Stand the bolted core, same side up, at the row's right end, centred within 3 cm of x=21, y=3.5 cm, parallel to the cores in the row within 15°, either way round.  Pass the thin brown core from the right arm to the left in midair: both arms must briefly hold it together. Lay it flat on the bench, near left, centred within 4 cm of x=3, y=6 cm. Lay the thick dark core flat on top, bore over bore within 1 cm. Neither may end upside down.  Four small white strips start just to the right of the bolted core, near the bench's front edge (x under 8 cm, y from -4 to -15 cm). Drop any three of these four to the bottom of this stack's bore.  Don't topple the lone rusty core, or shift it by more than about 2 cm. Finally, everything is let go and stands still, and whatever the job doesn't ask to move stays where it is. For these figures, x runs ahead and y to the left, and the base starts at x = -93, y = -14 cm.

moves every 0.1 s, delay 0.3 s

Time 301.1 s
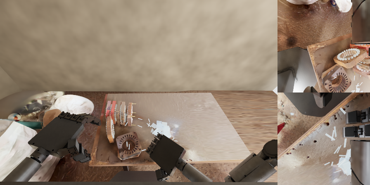C544 R536679301537593504502504400051e617602282 L444632305511599491462512591131e357607260 E500545

R499503501
hold
hold
hold
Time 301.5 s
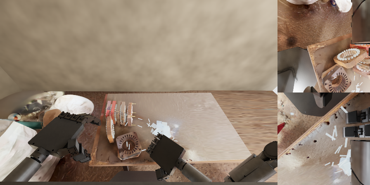C544 R536680301538593504501504400051e618603281 L444632305511599491462512591131e357607260 E500545

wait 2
R499501499
R499502499500501501500
R499502499
R499502499
R498502499
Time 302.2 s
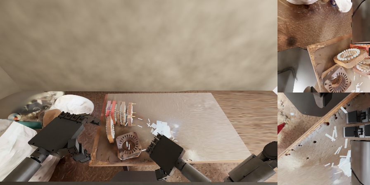C544 R536681301537593504501504400051e617603281 L444632305511599491462512591131e357607260 E500545

R499502499499501500500
R499502500
R499502501
R499502501
